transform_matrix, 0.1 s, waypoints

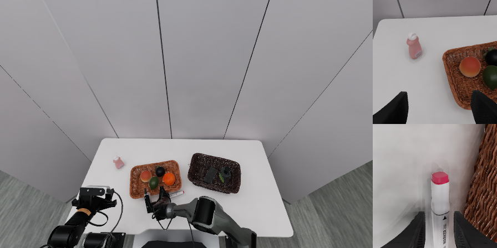R 219 62 21, 49 0 -87, 84 28 47, 28. L 170 308 281, 79 1 -62, 0 -100 -2, 65. Camera -64 -50 1000, 66 0 -75, 1 -100 1
right matrix: -0.244 0.837 0.489 0.219 0.960 0.281 -0.003 0.062 -0.140 0.469 -0.872 0.021; gripper: 0.028
left matrix: 0.619 -0.001 0.785 0.170 -0.014 -1.000 0.009 0.308 0.785 -0.017 -0.619 0.281; gripper: 0.065

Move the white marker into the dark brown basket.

right matrix: -0.251 0.832 0.495 0.220 0.959 0.283 0.010 0.067 -0.132 0.478 -0.869 0.020; gripper: 0.029
left matrix: 0.620 0.001 0.785 0.170 -0.015 -1.000 0.013 0.307 0.785 -0.019 -0.620 0.281
